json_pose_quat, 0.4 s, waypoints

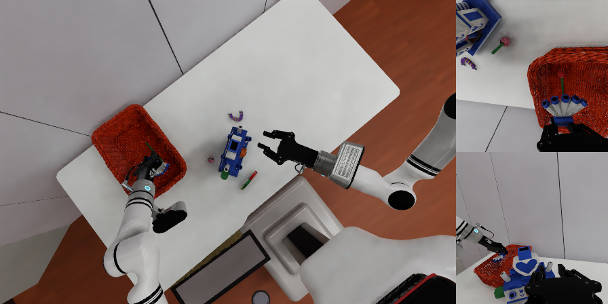R 390 -51 228, 86 45 -23, 44 -89 -10, 29. L 564 238 143, 58 -25 -78, 9 97 -24, 22. Camera 381 80 825, 8 -6 -100, -61 -79 0
{"right": {"position": [0.390, -0.051, 0.228], "rotation": [0.177, -0.770, -0.148, -0.595], "gripper": 0.029}, "left": {"position": [0.564, 0.238, 0.143], "rotation": [0.309, 0.003, 0.942, -0.130], "gripper": 0.022}}

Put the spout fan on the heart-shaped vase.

{"right": {"position": [0.418, -0.101, 0.282], "rotation": [0.224, -0.650, -0.018, -0.725], "gripper": 0.028}, "left": {"position": [0.550, 0.151, 0.190], "rotation": [0.260, -0.181, 0.923, -0.218], "gripper": 0.000}}
